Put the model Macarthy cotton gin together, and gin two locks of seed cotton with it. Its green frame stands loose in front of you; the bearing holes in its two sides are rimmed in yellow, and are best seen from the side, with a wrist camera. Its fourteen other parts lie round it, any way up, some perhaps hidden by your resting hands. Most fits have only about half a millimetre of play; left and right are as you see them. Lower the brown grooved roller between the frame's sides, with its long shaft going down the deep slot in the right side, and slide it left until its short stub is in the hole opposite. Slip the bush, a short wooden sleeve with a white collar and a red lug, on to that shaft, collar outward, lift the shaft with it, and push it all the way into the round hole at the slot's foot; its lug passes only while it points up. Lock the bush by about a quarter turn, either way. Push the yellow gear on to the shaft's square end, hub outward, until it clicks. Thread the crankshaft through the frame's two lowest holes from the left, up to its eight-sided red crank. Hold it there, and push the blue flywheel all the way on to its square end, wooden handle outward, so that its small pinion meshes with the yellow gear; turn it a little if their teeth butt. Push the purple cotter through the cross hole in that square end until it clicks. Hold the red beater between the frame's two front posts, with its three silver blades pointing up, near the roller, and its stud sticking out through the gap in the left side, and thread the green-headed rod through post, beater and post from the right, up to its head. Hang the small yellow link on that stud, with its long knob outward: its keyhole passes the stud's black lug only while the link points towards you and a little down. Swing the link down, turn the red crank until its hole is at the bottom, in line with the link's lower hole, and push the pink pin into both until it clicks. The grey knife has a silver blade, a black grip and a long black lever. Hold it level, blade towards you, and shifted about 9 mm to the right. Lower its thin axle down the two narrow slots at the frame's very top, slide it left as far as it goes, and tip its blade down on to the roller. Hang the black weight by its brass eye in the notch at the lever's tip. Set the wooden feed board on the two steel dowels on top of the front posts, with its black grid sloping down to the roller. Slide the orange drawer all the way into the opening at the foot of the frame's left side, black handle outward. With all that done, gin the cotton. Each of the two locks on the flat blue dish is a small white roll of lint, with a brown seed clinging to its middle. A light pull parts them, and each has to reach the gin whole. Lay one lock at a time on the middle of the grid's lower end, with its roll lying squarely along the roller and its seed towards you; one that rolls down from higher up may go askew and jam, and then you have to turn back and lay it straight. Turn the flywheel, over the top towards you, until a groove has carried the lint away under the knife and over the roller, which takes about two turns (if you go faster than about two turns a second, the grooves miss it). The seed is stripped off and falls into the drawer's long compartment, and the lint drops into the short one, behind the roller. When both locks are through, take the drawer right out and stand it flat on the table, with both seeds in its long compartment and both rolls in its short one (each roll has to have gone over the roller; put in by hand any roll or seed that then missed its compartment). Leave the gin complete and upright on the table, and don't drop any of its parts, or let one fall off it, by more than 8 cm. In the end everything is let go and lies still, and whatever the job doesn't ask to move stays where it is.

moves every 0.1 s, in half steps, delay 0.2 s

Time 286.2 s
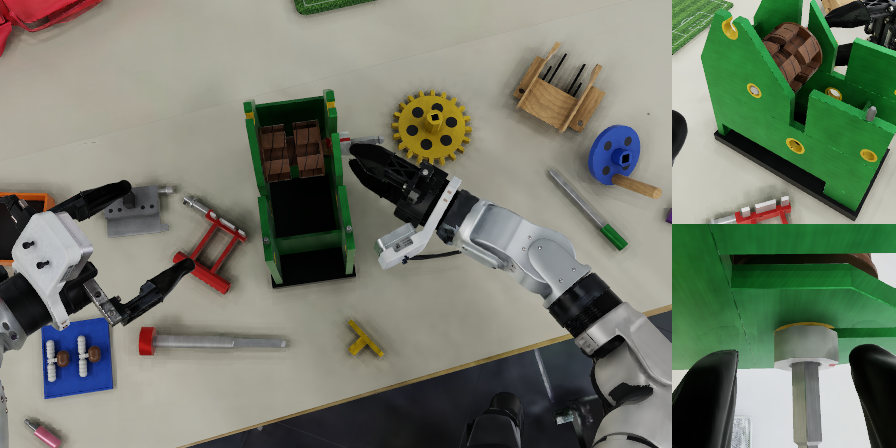C576 R499682319414502552499400502040e569673261 L456655292571533562566501424081e436639219

R487488517
R492488514
R499488512
R502488509
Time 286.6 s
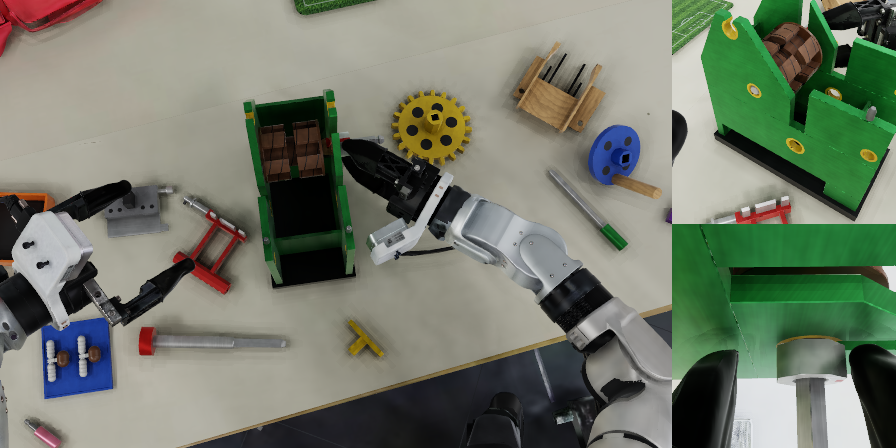C576 R497682320414502552499400502040e567673262 L456655292571533562566501424081e436639219

R502488509
R502488509
R502488509
R502488509
R500490506
R501494504
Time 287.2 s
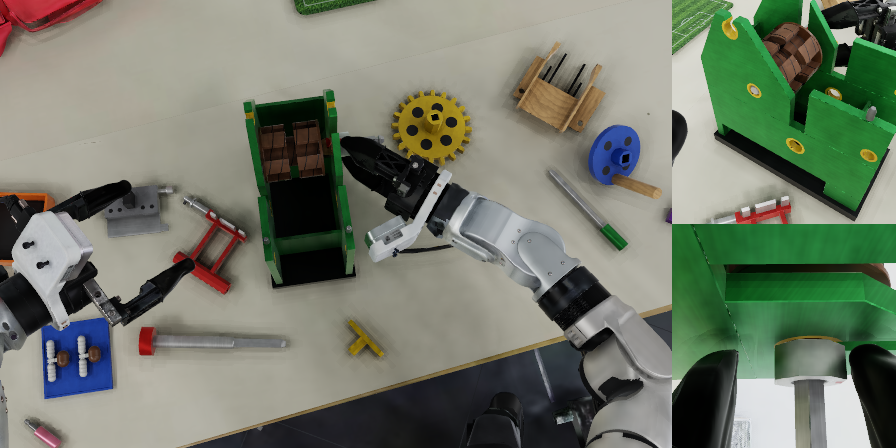C576 R498681321415501552499400501040e566673263 L456655292571533562566501424081e436639219

hold
hold
hold
hold
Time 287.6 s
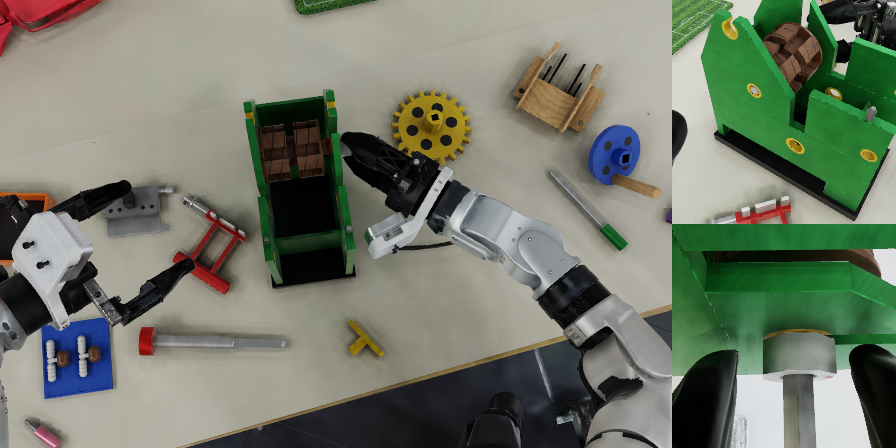C576 R498681322415501553500400501040e566673263 L456655292571533562566501424081e436639219

hold
R500500500500500500460
R500500500500500500460
R501500498500500500473
R501502498498500499476
